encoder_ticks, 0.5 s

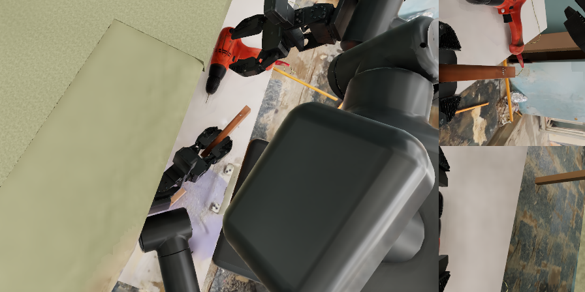R joints 62 -15 -49 -158 -36 42 22, 269 -348 192, 79 18 -59, 25 -97 4, 76. L joints -22 27 -57 -103 9 12 -61, 218 -144 88, -38 -84 -38, -91 41 0, 18. Camera 168 29 845, 6 -19 -98, -95 -32 0
2759,1883,1489,246,1638,2522,2300,76,1798,2350,1404,880,2152,2185,1353,18

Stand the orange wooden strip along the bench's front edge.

2796,1854,1484,256,1599,2487,2259,76,1873,2465,1457,809,2187,2128,1378,7
